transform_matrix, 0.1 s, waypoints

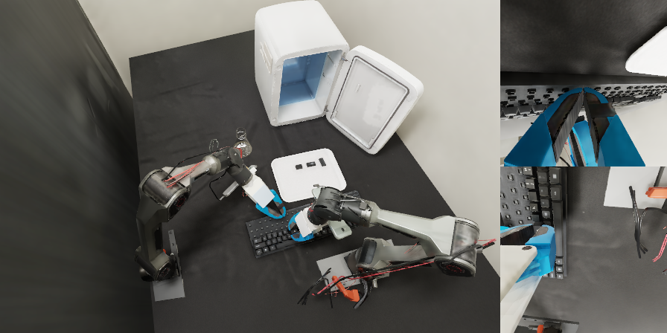R 101 -115 58, 1 6 -100, -95 -32 -3, 14. L 173 -76 31, -40 -56 -73, 64 -74 22, 0. Camera -135 26 955, 48 0 -88, -2 -100 -2
right matrix: 0.319 -0.948 0.013 0.101 -0.946 -0.318 0.062 -0.115 -0.055 -0.033 -0.998 0.058; gripper: 0.014
left matrix: 0.661 0.637 -0.396 0.173 0.379 -0.739 -0.556 -0.076 -0.647 0.218 -0.731 0.031; gripper: 0.000

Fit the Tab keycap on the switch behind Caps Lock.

right matrix: 0.265 -0.964 0.014 0.101 -0.963 -0.264 0.057 0.006 -0.051 -0.028 -0.998 0.056; gripper: 0.009
left matrix: 0.665 0.632 -0.397 0.172 0.403 -0.752 -0.522 -0.072 -0.629 0.187 -0.755 0.010
